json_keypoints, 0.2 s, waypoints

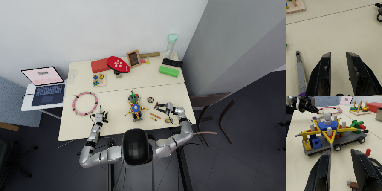R 287 -164 121, 28 95 -13, 96 -29 0, 27. L 299 260 71, 88 -26 -39, -30 -95 -2, 20. Camera 45 -41 994, 38 -2 -93, -9 -100 -2
{"right": {"points": [252.9, -278.0, 136.5, 264.3, -157.2, 120.8, 309.3, -170.6, 120.6]}, "left": {"points": [193.0, 292.0, 117.3, 293.0, 241.3, 70.1, 304.8, 279.3, 71.0]}}

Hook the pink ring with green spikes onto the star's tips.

{"right": {"points": [253.0, -277.7, 136.4, 264.5, -157.1, 120.7, 309.1, -170.3, 120.5]}, "left": {"points": [191.6, 319.3, 105.7, 299.1, 281.6, 63.3, 305.9, 319.5, 64.3]}}
